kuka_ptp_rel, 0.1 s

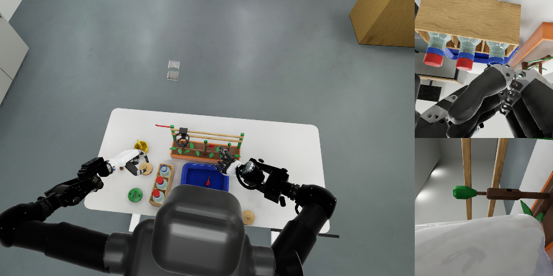R joints 65 -33 9 97 79 -44 16, 449 -72 151, 89 46 -5, -2 -7 -100, 34, tips -37 130 190, -36 185 197, -41 131 146, -61 134 136, -82 139 129. L joints -30 72 -33 -111 61 -3 9, 340 236 170, -8 -84 -53, 99 -2 -13, 34, tips 52 109 186, 56 179 197, 56 125 144, 76 130 135, 97 134 126. Camera -5 -34 1180, 44 2 -90, 8 -100 2

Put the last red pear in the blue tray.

R: PTP_REL {A1 1.11, A2 0.65, A3 -1.86, A4 -0.16, A5 -0.03, A6 0.02, A7 1.85}
R: GRIP(39.4)
L: GRIP(39.5)
